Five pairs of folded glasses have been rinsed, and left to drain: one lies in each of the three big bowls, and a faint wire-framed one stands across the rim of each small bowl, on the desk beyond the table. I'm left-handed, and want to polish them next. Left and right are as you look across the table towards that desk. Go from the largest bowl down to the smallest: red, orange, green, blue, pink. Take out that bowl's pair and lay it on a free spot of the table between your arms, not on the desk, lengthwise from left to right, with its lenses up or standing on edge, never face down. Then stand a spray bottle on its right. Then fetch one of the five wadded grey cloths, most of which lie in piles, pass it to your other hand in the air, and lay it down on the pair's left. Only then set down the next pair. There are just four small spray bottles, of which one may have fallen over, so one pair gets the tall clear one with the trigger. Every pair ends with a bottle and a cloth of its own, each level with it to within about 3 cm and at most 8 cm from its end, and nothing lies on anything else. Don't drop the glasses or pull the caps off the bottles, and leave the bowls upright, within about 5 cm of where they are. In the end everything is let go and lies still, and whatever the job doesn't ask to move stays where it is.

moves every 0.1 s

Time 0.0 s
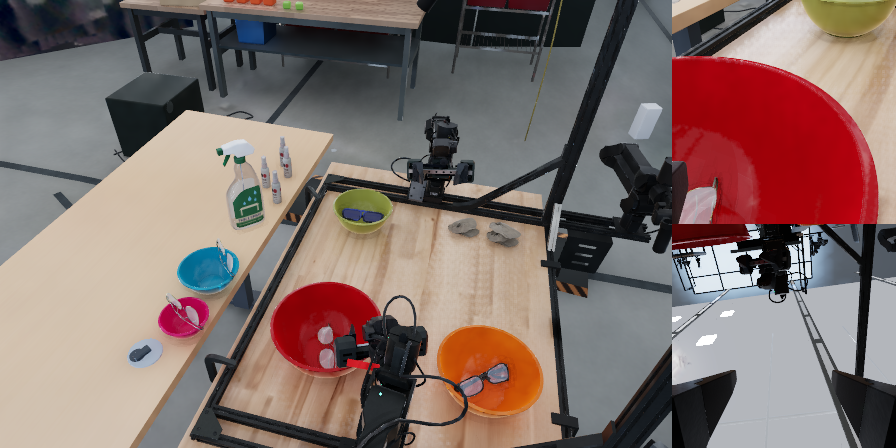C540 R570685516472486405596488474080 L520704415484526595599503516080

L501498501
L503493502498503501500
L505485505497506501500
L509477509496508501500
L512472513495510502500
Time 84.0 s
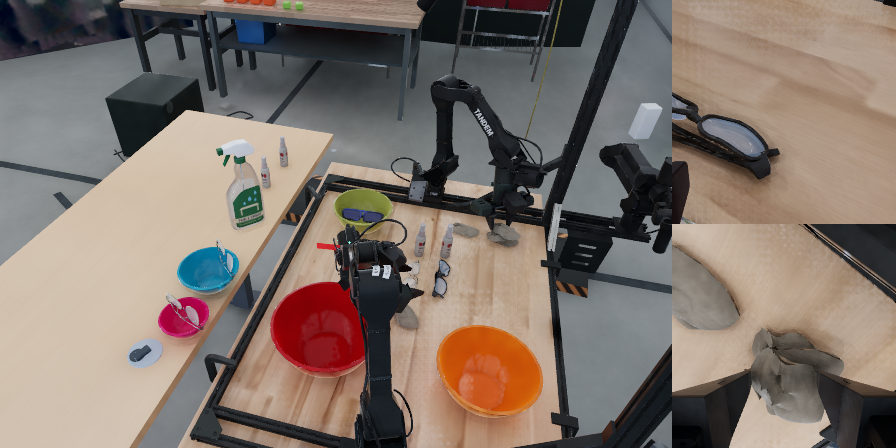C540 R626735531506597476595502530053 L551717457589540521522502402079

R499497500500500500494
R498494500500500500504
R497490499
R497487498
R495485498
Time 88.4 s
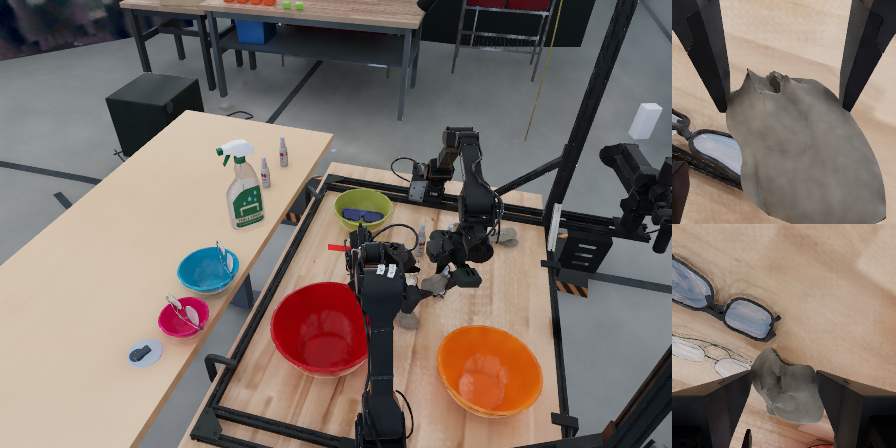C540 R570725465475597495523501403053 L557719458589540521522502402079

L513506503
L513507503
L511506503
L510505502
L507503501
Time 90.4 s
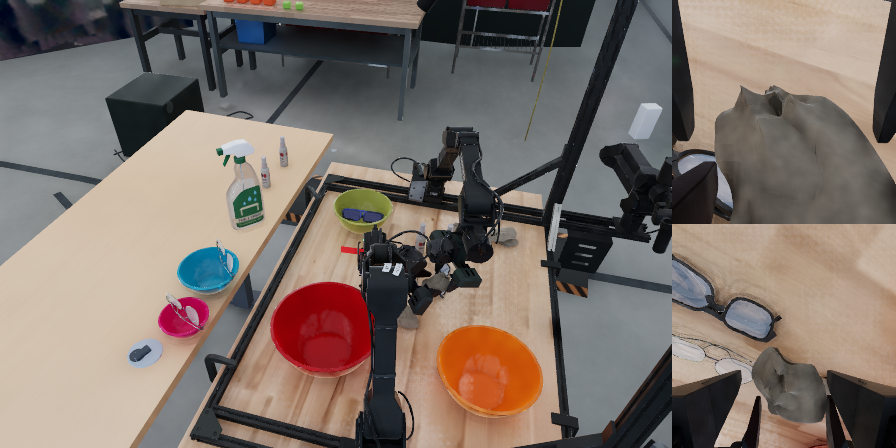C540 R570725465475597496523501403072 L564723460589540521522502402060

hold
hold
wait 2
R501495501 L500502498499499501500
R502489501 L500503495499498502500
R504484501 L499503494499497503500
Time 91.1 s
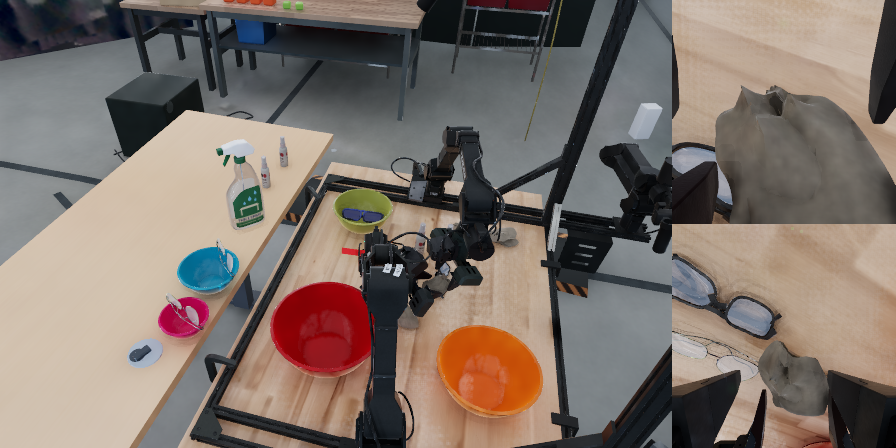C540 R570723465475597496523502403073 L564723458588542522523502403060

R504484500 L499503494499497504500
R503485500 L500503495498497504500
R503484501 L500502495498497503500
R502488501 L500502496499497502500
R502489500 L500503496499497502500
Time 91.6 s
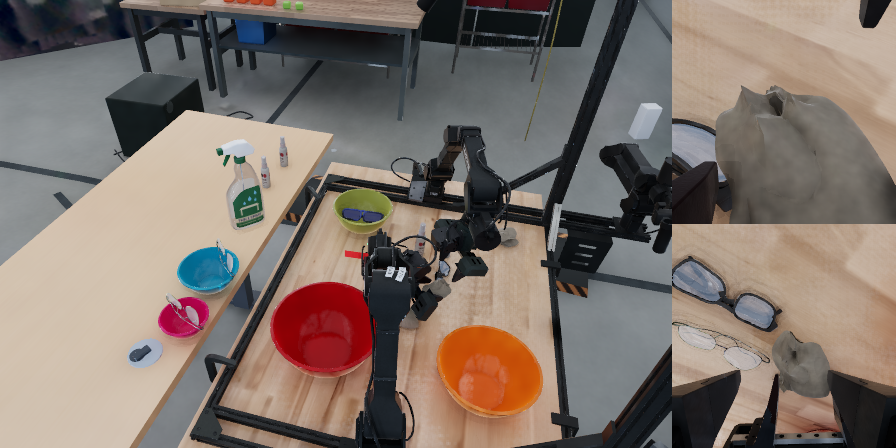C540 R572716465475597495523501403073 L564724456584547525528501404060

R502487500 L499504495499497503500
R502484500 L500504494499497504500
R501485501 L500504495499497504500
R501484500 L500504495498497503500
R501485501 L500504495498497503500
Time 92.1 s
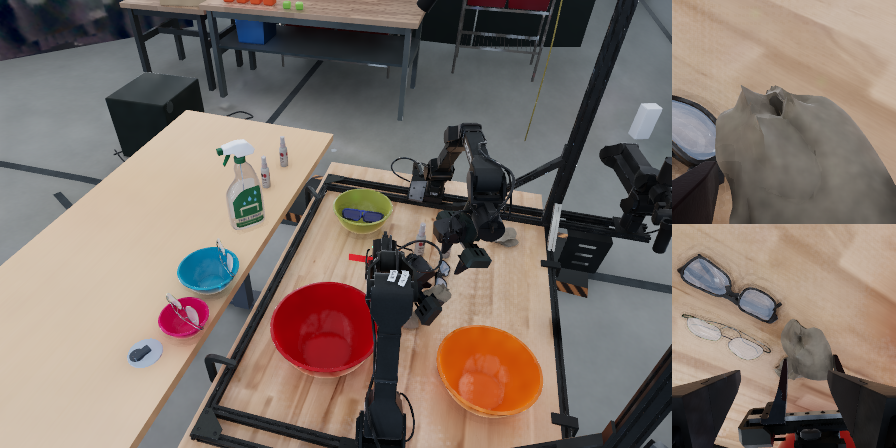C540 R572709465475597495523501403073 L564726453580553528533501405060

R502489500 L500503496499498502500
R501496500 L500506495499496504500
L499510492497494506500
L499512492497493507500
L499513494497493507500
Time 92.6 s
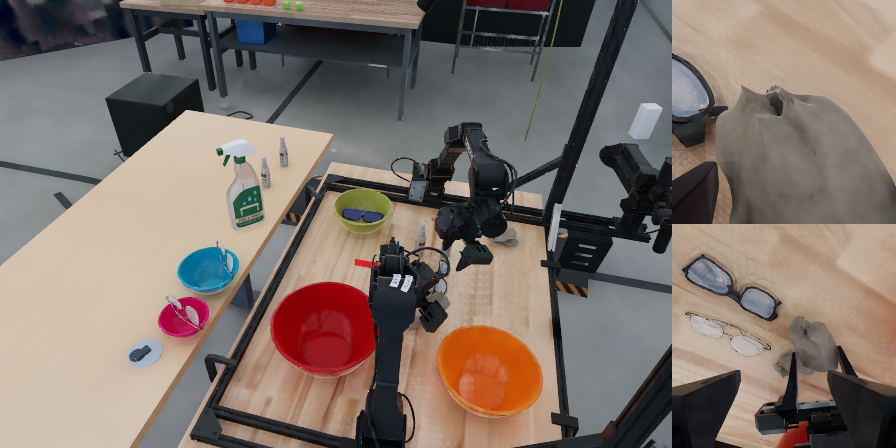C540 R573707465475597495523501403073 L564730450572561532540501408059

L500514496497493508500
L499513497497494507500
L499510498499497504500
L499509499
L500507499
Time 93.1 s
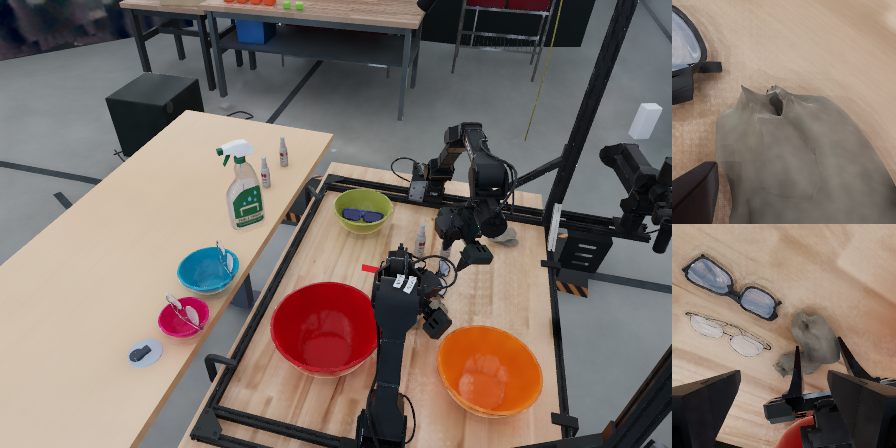C540 R573707465475597495523501403073 L564735449565567535546502411059

L500505500
L500503500499500500514
L500502500499500500510
L500501500500500500507
hold
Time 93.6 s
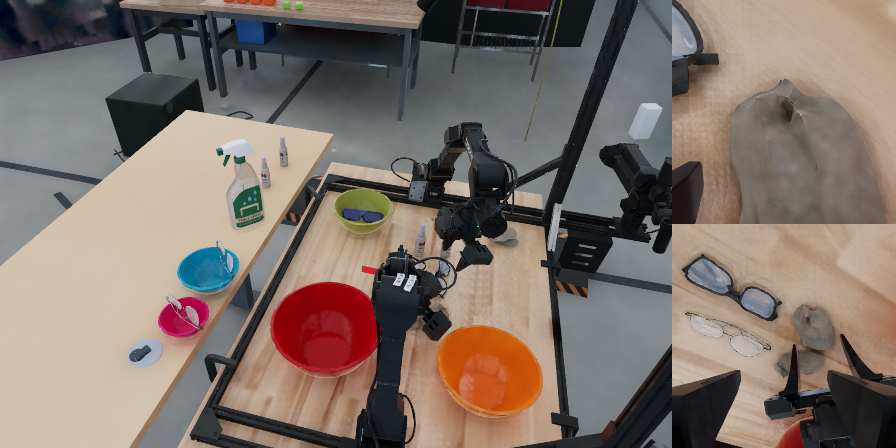C540 R573707465475597495523501403073 L564736449565568535546502411070

hold
hold
L498497499
L495495497
L495493497500500500510
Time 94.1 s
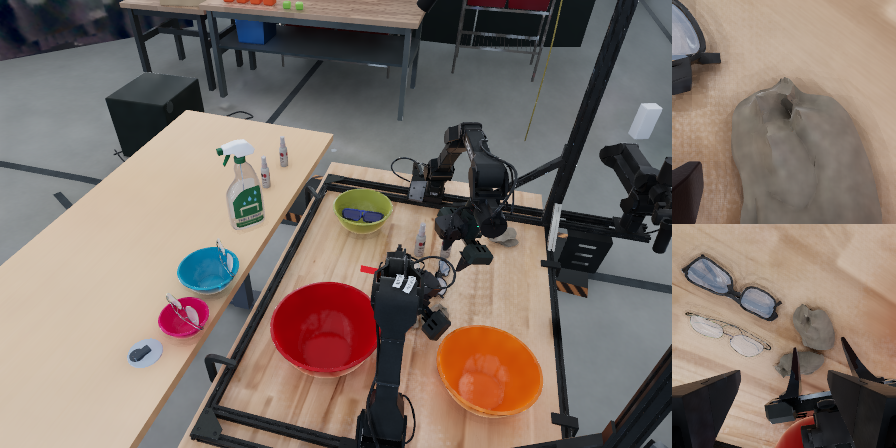C540 R573707465475597495523501403073 L563735448565568535546501411071

L497493498500500500510
L499493499500500500507
L499493500
L498494500
L498495499
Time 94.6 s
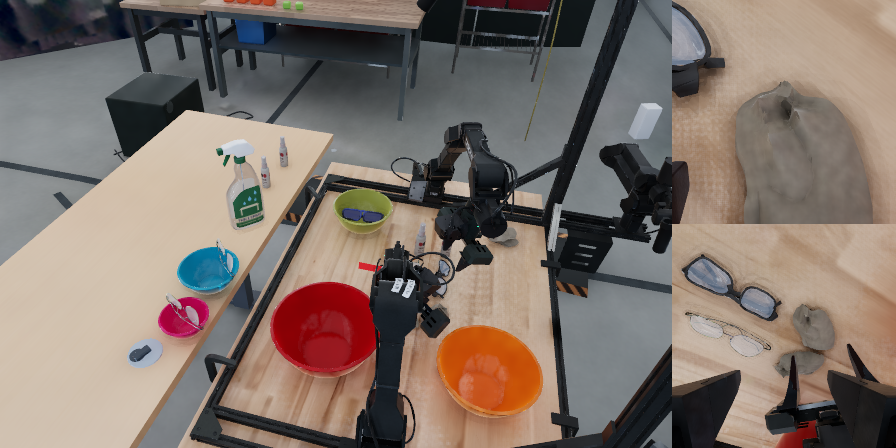C540 R573707465475597495523501403073 L562732448565568534546501411079

L499495500
L499495500
L499496500
L499496499
L499495500
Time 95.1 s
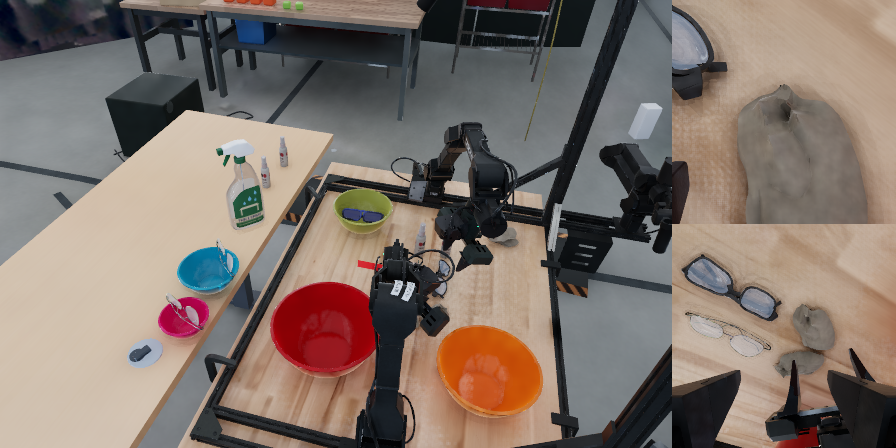C540 R573707465475597495523501403073 L561730447565568534546501411079

L499496500
L498496500
L498496500
L499496499
L500495500
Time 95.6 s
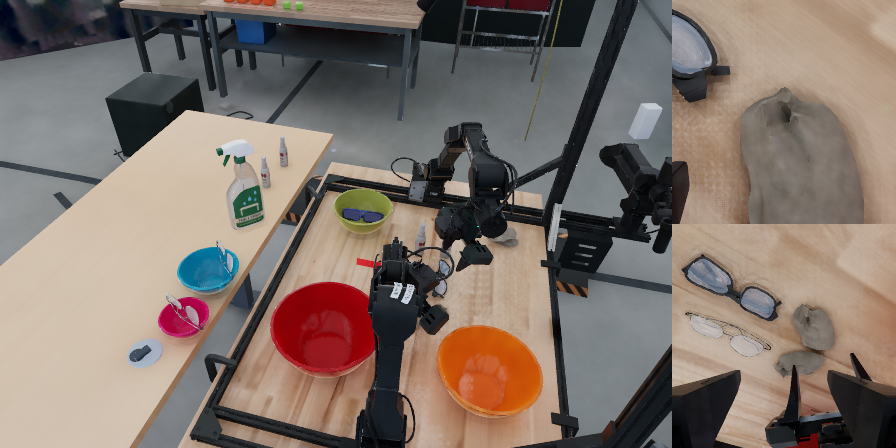C540 R573707465475597495523501403073 L561728447565568534546501411079

L500496500
L500498500
hold
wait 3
L479491515500490501500
L430470540499470501500
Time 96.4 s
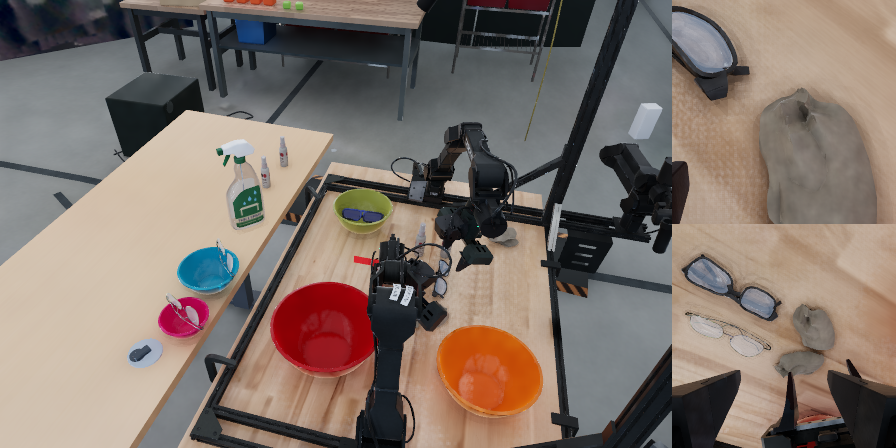C540 R573707465475597495523501403073 L555725451561568540554502416079

L388452551498454501500
L398456536499459501500
L450479513499480500500
L490497502499496500500
hold
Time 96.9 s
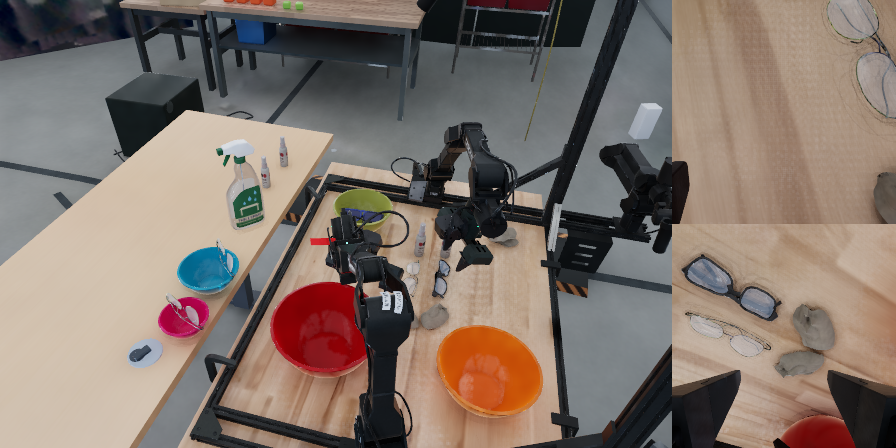C540 R573707465475597495523501403073 L525712464538570561584501446079

hold
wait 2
R496500501
R487500505500502500500
R474500511500504500500
R462501518501506500500
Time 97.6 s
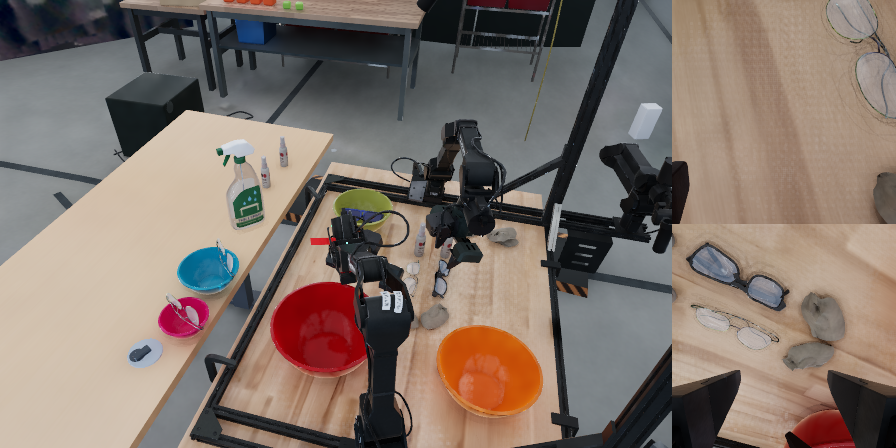C540 R566707468475597496519501402073 L525713464538570561584501446079

R452502526501507500500
R447503535500508499500
R444505544500510499500
R444507553500511500500
R448510560500511500500
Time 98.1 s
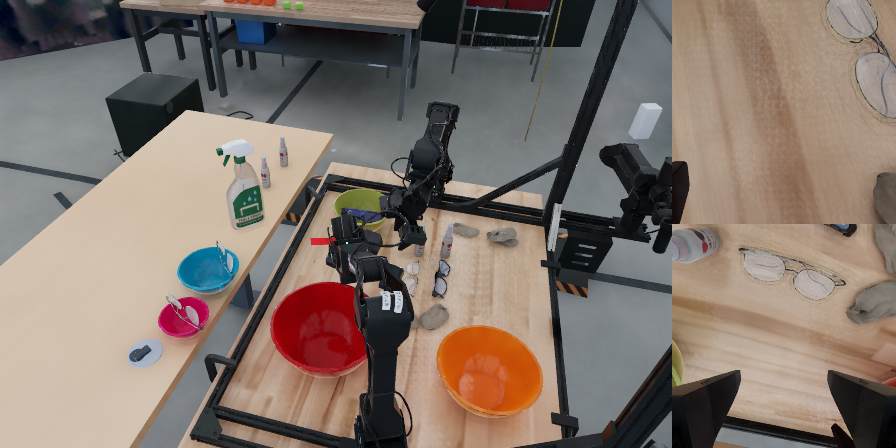C540 R540709489475597501502501400073 L525713464538570561584501446079

R453513566500511500500
R461515570501511500500
R470517571501511500500
R479518569500511500500
R487518565500511500500
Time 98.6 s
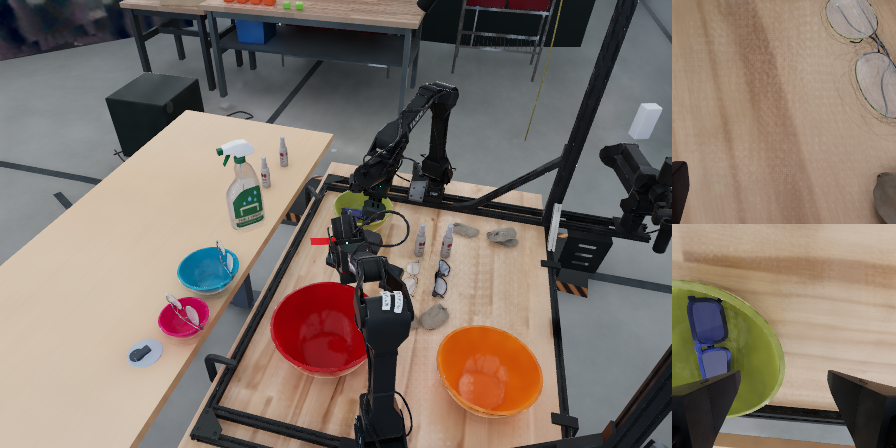C540 R524717524476597506483502402073 L525713464538570561584501446079

R494518559500509500500
R500517550500507500500
R503515540500506500500
R504511529500505500500
R502506518500503500500
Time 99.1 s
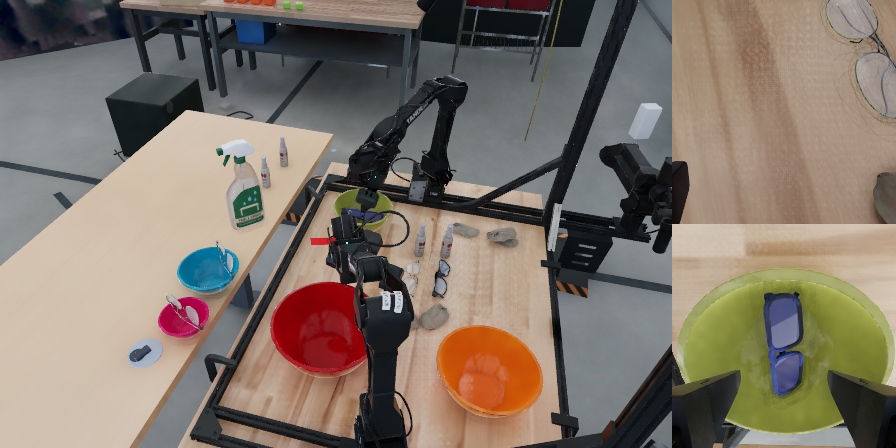C540 R525723544477597509471502404073 L525713464538570561584501446079

R501503507
hold
hold
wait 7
R499506500500500500494
R497511500500500501494
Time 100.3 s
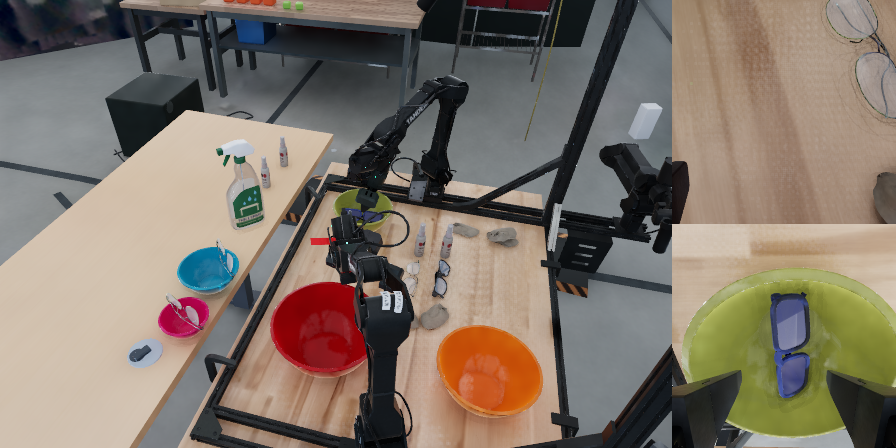C540 R525725545477597508471501404069 L525713464538570561584501446079

R496514500500500500495
R496515500
R496515500
R496515500
R497511500
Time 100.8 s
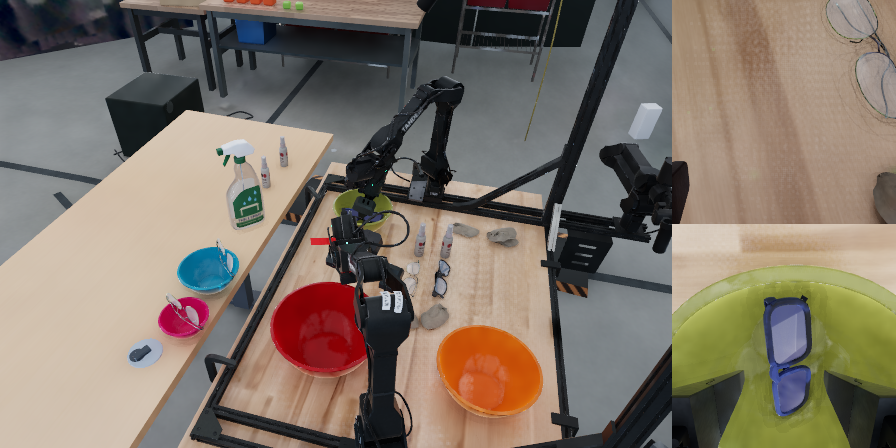C540 R523732545477597508471501404067 L525713464538570561584501446079

R498509500
R498509500
R498508501
R498507501
R499504500500500500494
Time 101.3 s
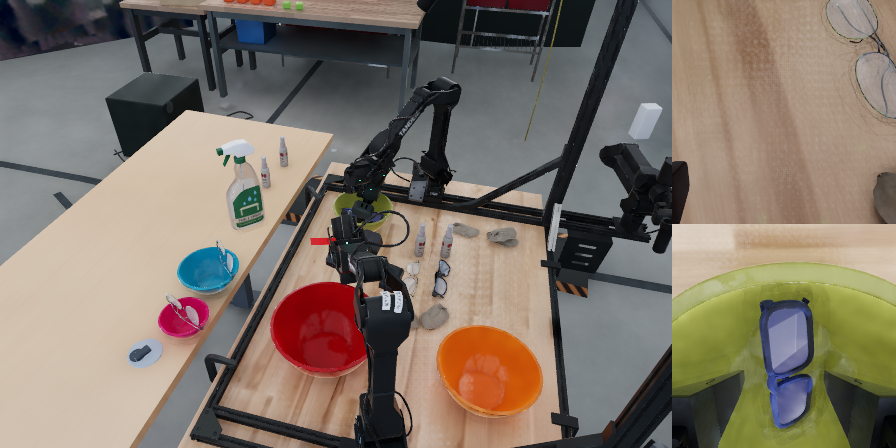C540 R522736545477597508471501404066 L525713464538570561584501446079

R500501500501500500494
R500500500500500500488
R500500500500500500488
R500500500500500500488
R500500500500500500488
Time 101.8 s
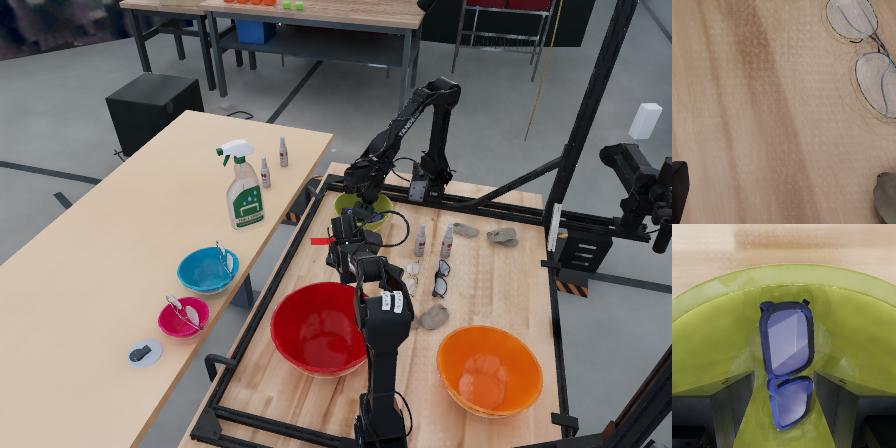C540 R522736545477597509471502404047 L525713464538570561584501446079

R500500500500500500488
R500500500500500500488
R500500500500500500488
R500500500500500500488
R500500500500500500488
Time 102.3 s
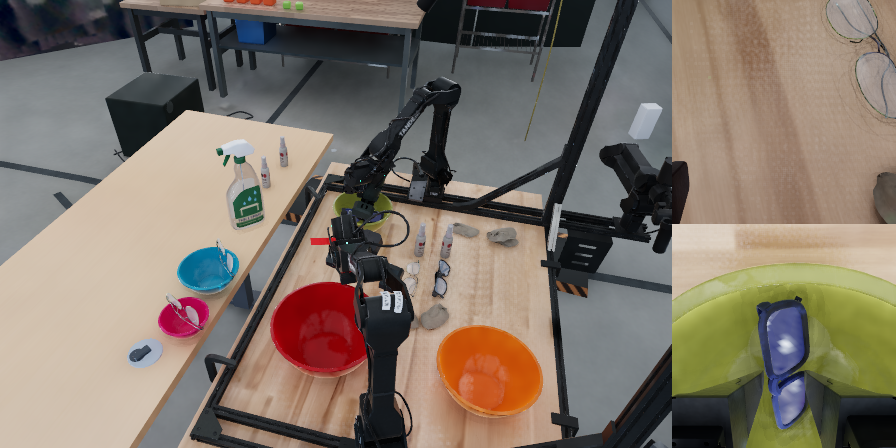C540 R522736546477597509471502404033 L525713464538570561584501446079

R500501500500500500488
R500500500500500500488
R500501500500500500494
R500501500500500500494
R500498500500500500494
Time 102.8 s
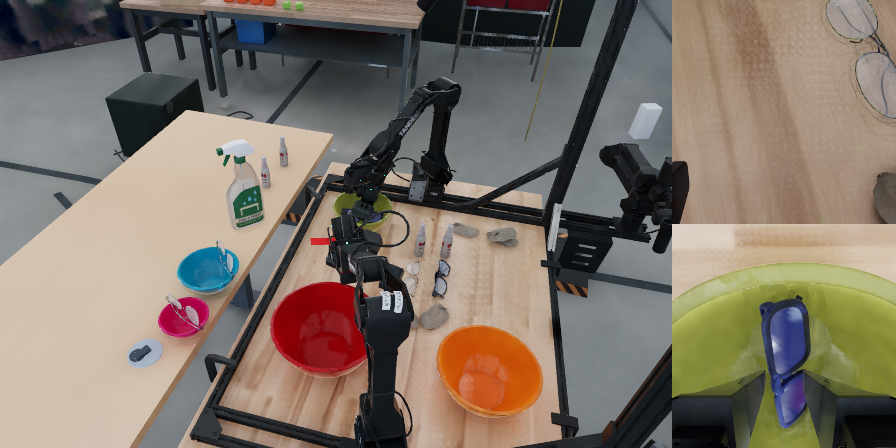C540 R522735546476597509471502404031 L525713464538570561584501446079

R501495500500500500504
R500490500
R500486500500500500504
R500484499500500500504
R500484500
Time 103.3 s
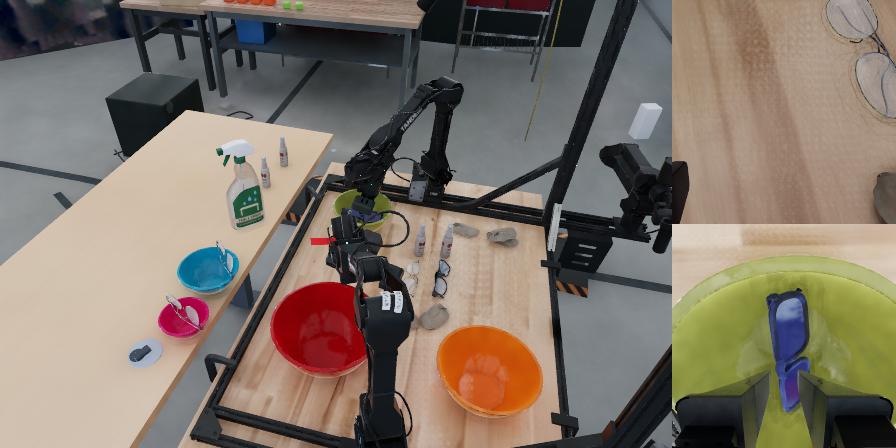C540 R522730546477597509471502404021 L525713464538570561584501446079

R500500500500500500504
R500500500500500500504
R500499500500500500504
R500497500500500500504
R499499500500500500504
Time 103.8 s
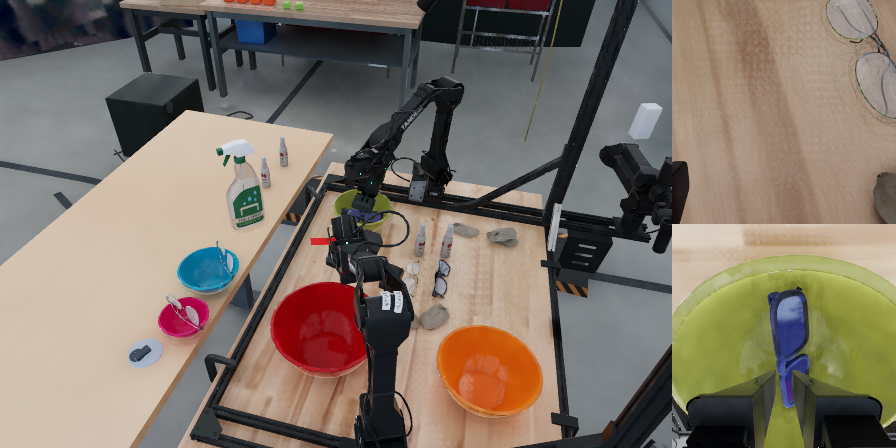C540 R522729546477597509471502404012 L525713464538570561584501446079

R499499499500500500504
R499499499500500500504
R500499500500500501504
R500500500500500500504
R500500500500500500504
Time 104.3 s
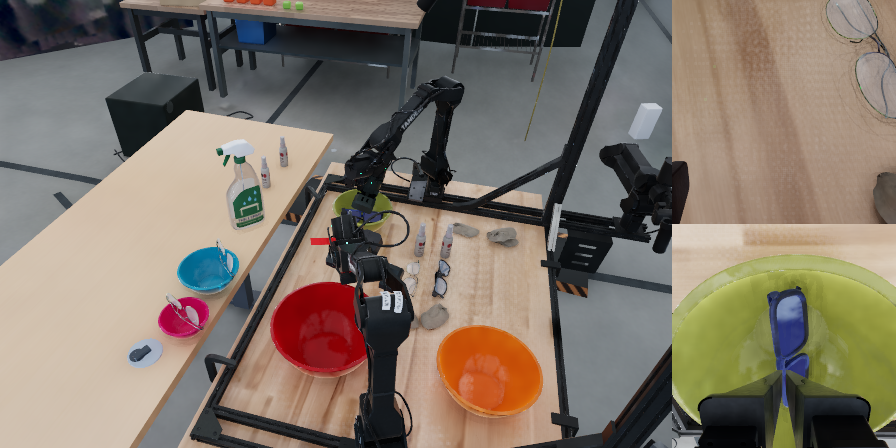C540 R522729545477597509471502404001 L525713464538570561584501446079

R500500500500500500504
R501501500500500500504
hold
hold
hold
R500500500500500500540
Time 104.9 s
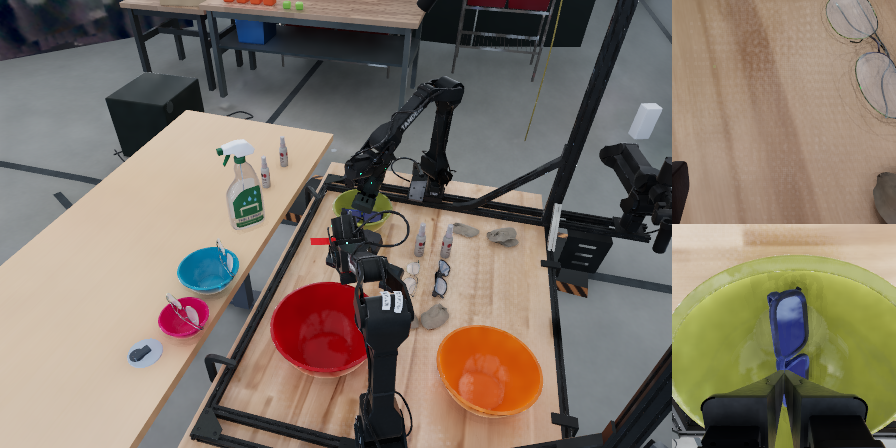C540 R522729545477597509471502404005 L525713464538570561584501446079

R500500500500500500540
R500500500500500500540
R500500500500500500535
R500500500500500500523
R500500500500500500511
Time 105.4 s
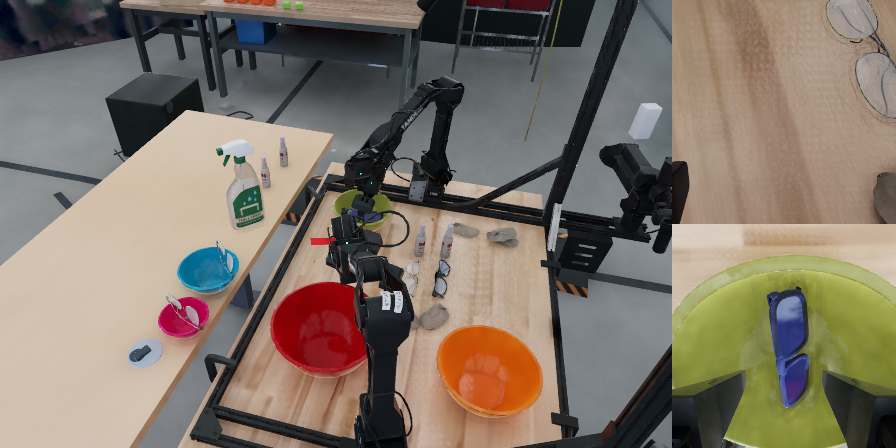C540 R522729545477597509471502404064 L525713464538570561584501446079

hold
hold
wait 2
R500506500
R501512500
R501515500
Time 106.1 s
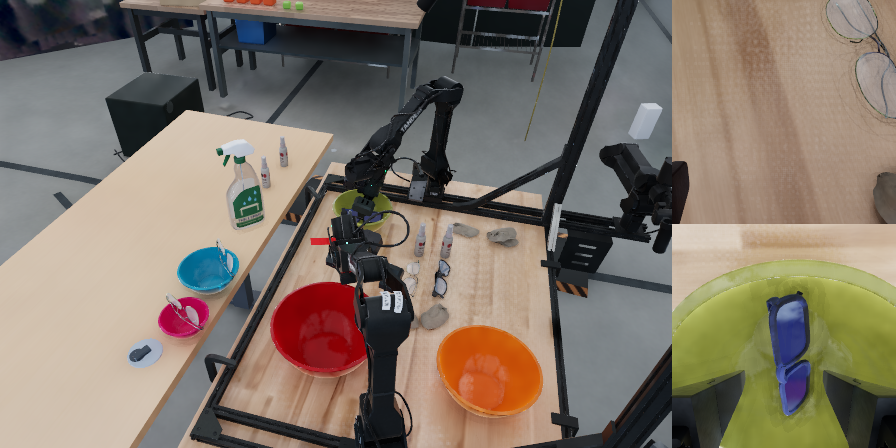C540 R522732546477597509471502404065 L525713464538570561584501446079

R501513500
R500512500
R499510500
R499508501
R498506500
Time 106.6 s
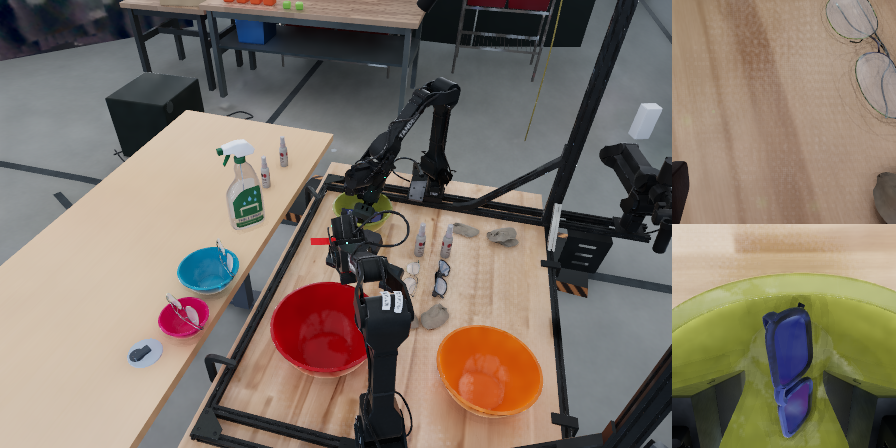C540 R522737545477597509471502404065 L525713464538570561584501446079

R499503500499500501494
R499501500499500501494
R500500501500500500488
R499499500500500500488
R500499499500500500488
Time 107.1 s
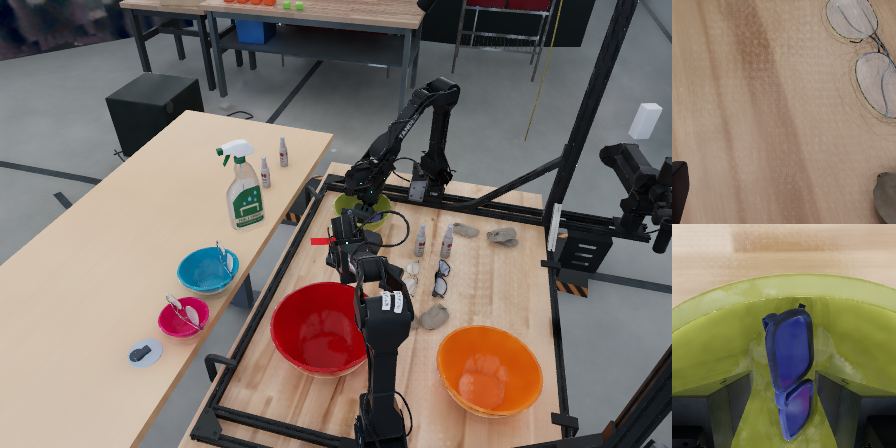C540 R522738546476597509471501404050 L525713464538570561584501446079

R500500500500500500488
R499500500500500500488
R500500500500500500488
R500500500500500500488
R500500500500500500488
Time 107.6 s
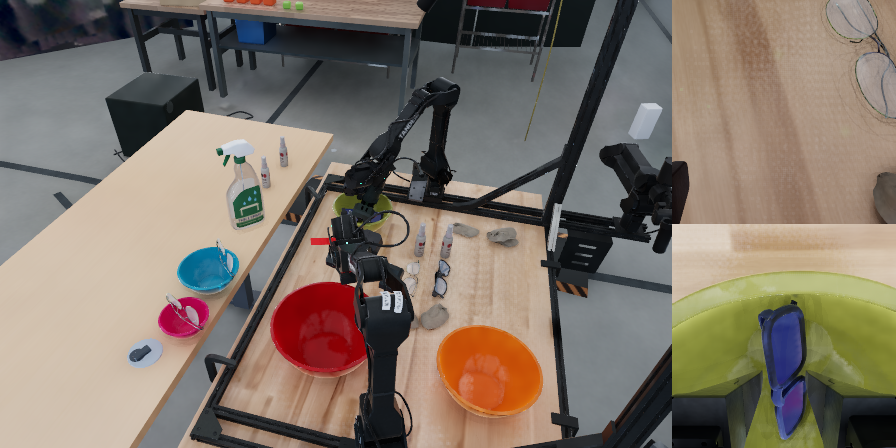C540 R522738545476597508471501404035 L525713464538570561584501446079

R500500500500500500488
R501501500500500499488
R501501501500500499488
R500500500500500500494
R500500500500500500494
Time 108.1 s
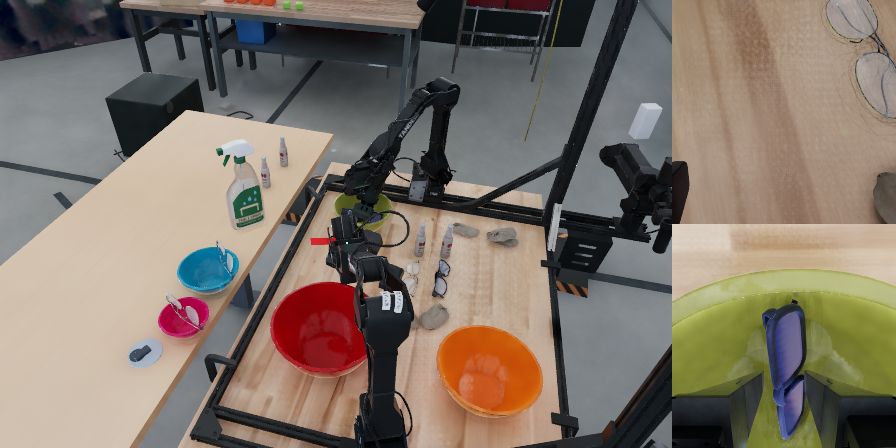C540 R522738545476597508471501404033 L525713464538570561584501446079

R500497500500500500494
R500494501500500500504
R500489500
R500486500500500500504
R499484499500500501504
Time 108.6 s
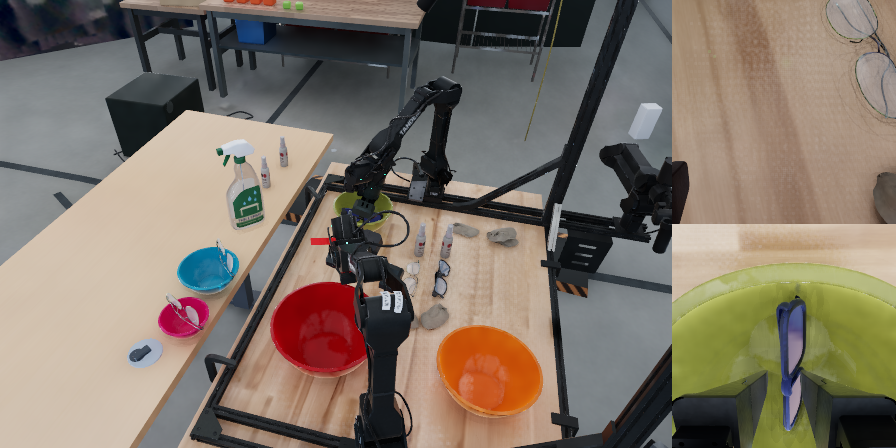C540 R523734546477597509471502404026 L525713464538570561584501446079

R499483499500500501504
R500500500500500500504
R500500500500500500504
R500498500500500500504
R499496499
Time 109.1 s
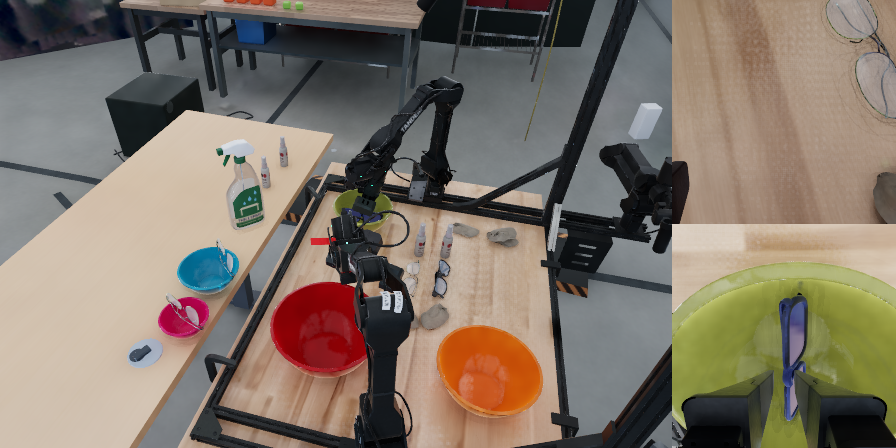C540 R523732546477597510471503404016 L525713464538570561584501446079

R499499499500500501504
R499499499
R499499500500500500504
R499499500499500500504
hold
